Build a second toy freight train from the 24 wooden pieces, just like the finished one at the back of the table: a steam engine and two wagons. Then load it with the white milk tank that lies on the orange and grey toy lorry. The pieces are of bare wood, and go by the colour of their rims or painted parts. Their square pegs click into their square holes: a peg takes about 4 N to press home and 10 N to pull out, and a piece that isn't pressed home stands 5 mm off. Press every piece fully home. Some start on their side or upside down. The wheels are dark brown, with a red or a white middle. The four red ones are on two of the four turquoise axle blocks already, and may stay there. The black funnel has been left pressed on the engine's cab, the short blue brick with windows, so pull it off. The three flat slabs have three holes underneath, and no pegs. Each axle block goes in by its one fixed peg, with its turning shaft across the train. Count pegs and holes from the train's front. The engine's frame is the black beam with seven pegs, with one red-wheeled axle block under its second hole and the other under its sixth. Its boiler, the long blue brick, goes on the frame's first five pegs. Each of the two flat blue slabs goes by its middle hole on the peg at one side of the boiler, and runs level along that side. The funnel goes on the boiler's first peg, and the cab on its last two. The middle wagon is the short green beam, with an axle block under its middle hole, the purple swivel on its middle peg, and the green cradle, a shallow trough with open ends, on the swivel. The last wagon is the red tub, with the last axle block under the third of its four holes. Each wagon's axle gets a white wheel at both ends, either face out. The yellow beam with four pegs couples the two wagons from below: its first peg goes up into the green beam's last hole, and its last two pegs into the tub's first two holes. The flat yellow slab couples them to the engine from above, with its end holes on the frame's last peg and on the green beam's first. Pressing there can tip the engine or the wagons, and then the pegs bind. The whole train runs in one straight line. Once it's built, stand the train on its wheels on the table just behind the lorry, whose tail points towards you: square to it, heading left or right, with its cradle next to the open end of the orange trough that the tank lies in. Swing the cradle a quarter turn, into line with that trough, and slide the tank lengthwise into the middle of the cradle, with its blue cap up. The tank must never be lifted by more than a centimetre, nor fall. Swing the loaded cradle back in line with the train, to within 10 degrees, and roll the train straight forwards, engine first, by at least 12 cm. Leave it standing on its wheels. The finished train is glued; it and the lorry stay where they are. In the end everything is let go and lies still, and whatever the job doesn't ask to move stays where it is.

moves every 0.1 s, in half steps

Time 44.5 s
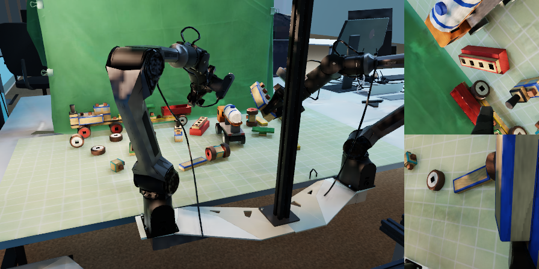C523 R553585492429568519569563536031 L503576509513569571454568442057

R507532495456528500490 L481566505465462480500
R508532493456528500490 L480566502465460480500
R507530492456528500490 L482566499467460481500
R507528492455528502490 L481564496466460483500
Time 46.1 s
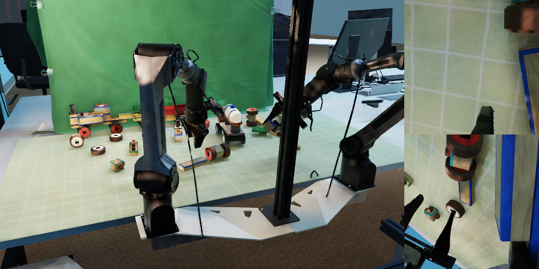C523 R555594491428569502551555434031 L495611500501598518542516411057

R495506493454528508490 L489546475468454495500
R495504493454528508490 L490542473470456496500
R495502493453528510490 L491538476471460497500
R494500494453528510490 L493526484480472498500
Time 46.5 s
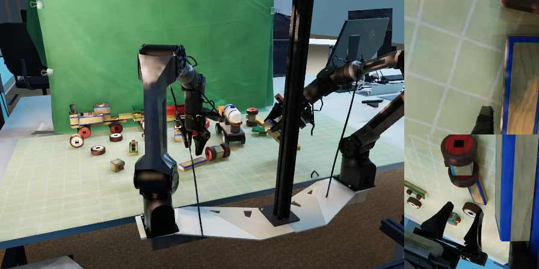C523 R554594492424566500535541416031 L494617496501600504561503421057

R493500496454528512490 L493516492488484500500
R492498498454528512490 L495508497493492500500
R492496498452526514490 L494506499495494501500
R493492500452526514490 L494506499495496501500
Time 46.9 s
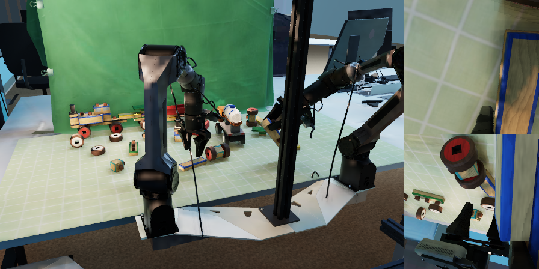C523 R553593494420560500518524405031 L494617495501600502564501423057

R493492500454526515490 L494506499495496501500
R492490502453528517490 L493506500
R494488503453528517490 L493508500
R494486506452526518490 L496508500
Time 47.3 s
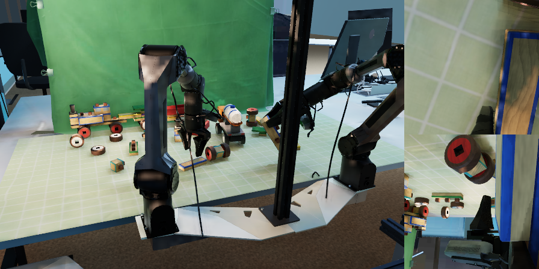C523 R553592496416554502501504400031 L494617495501600502564501423057

R493486508454526519490 L496508500
R494484510453526521490 L496506500
R494482510453526521490 L496506500
R495480513454526524490 L494506499
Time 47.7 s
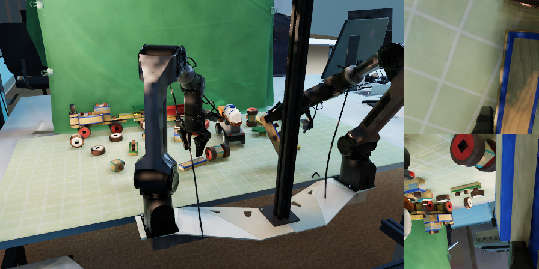C523 R553590500412547505485483403031 L494617495501600502564501423057

R496480514454526524490 L494506499
R498480515458524524490 L496506500
R497482512462520522490 L496506500
R497482510467516520490 L496506500
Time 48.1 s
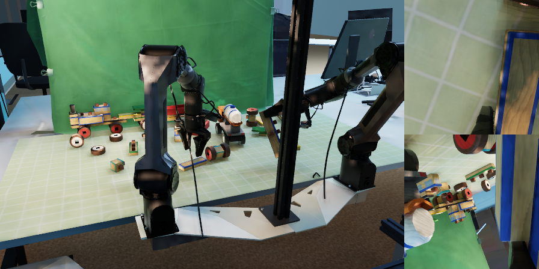C523 R553587504409539511474464410031 L494617495501600502564501423057

R496486502475510515490 L494508499
R499488502478508515490 L494508499
R499488502477508516490 L496506500
R500486504476510518490 L496504500
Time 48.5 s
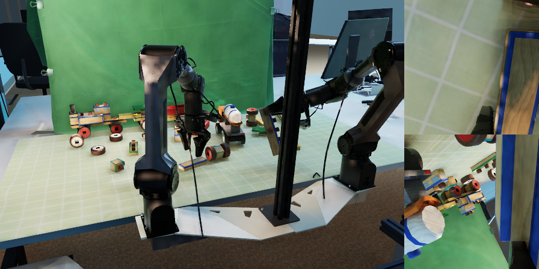C523 R553586506408536514470456416031 L494617495501600501564500423057

R498486503477508516490 L497504498
R497488501481504512490 L497504498
R496492495487502511490 L496504500
R495492493489500510490 L496504500
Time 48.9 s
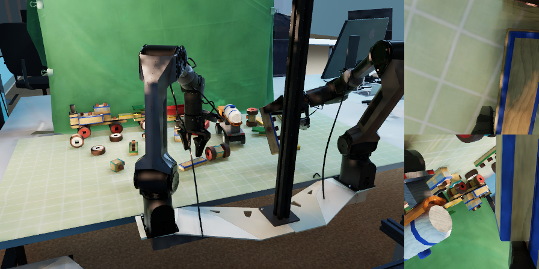C523 R554586507407534515468449420031 L494617495501600501564500423057

R496492491491498508490 L497504498
R496494491492498507490 L497504498
R496494491492496507490 L497504498
R496494491493496508490 L496504500
R496494491493496508490 L496504500
R494494490493496508490 L497504501
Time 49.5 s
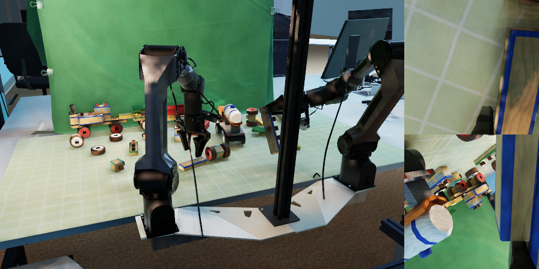C523 R554586507407533516468449420031 L494618495501600501564500423057

R494494490493496508490
R494494490493496508490
R494494490494498506490
R495492488493498508490
R496492491493498508490
R496494491493498508490
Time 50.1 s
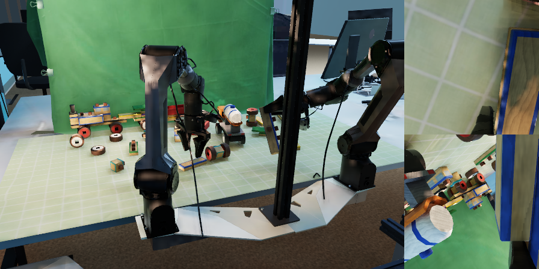C523 R554586507407533516468448420031 L494618495500600500565500424057

R496492491494498506490
R495492488494496506490
R494492490494496506490
R496492491494498506490 L498518499500504500500
R496492491494496506490 L497532501500506500500
R496492491494496506490 L497540501500508500500
R494492490494496506490 L497532501503508499500
R494492490494496506490 L500528500503506499500
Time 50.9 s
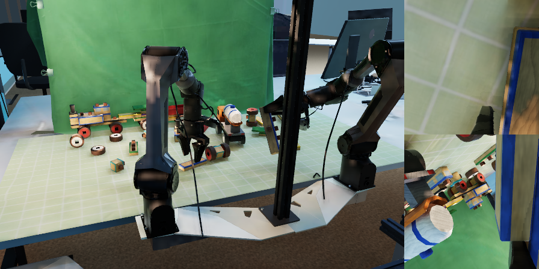C523 R554586507407533516468448421031 L493623495500600499563499423057

R494492490494496506490 L500526500
R496492491494498506490 L500528500
R496492491494498506490 L500526500
R496494491494498506490 L500522500
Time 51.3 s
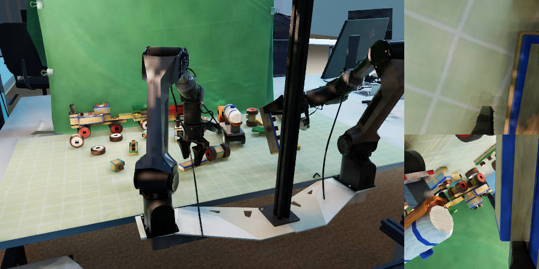C523 R554586507407533516468448421031 L493626495500600499563499423057

R496494491494496506490 L500522500
R496494491494496506490 L500522500
R496492491496498507490 L500518500
R496494491495498504490 L500514500
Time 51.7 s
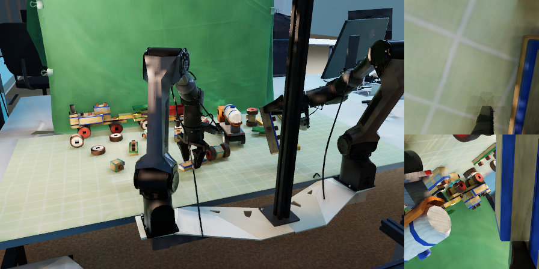C523 R553586507407533515469447421031 L493628495500600499563499423057

R498496492495498504490 L499510497
R497496494495498504490 L499508497
R497494494497498505490 L499506497
R498496492497498505490 L501506498
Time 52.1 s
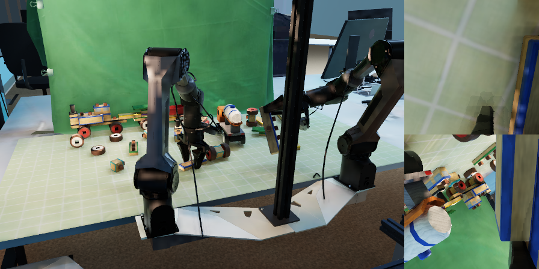C523 R553586507407533515469447421031 L493628495500600499563499423057

R497496494497498505490 L500506500
R497496494497498505490 L500506500
R498494492495498504490 L500506500
R498496492495498504490 L500504500
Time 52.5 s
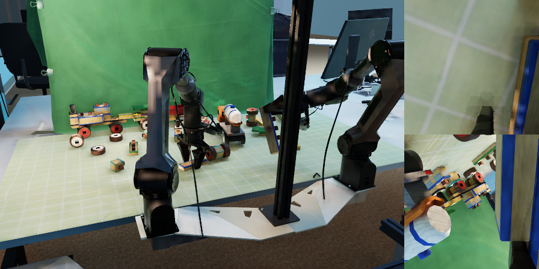C523 R553586507407533515469447421031 L493628495500600499563499422057

R498496492495498504490 L500504500
R498496492497498505490 L499504497
R498496492497498505490 L499504497
R498496492497498505490 L499504497
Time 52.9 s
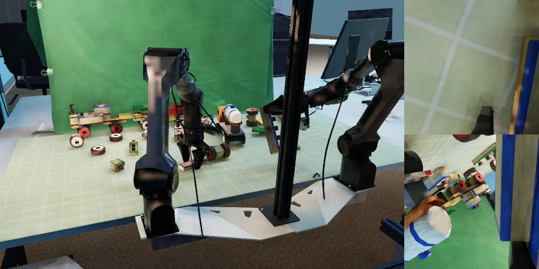C523 R553586507407533515469447421031 L493629495500600499563499422057

R497494494495498504490
R497494494495498504490
R497494494495498504490 L500502500503504499462
R497494494497498505490 L500502500502502501462
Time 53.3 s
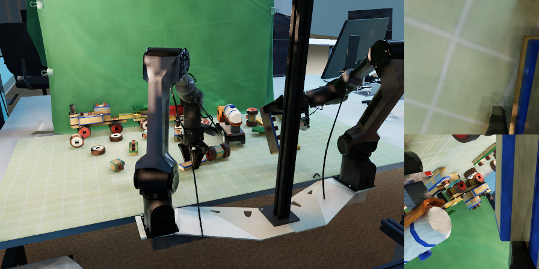C523 R553586507407533515469447421031 L493629495500600499562499422038

R497494494 L500500500500502500475
R497494494 L500500500500500500489
R497494494 L500498500500500500489
R497494494 L500498500500500500489
R497496494
